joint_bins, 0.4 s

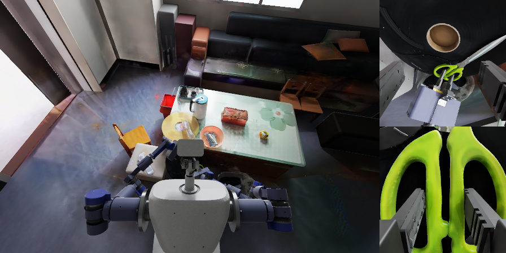R joints -30 83 27 -68 -23 44 54, 440 -107 -33, 64 14 -76, 37 -92 14, 29. L joints 3 99 -45 -60 -36 84 -101, 500 87 143, 0 -31 -95, 85 -50 16, 56. Camera -116 18 1504, 56 -2 -83, 0 -100 3

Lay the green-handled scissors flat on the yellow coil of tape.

132 118 121 111 144 134 113 1 128 128 128 128 128 128 128 174
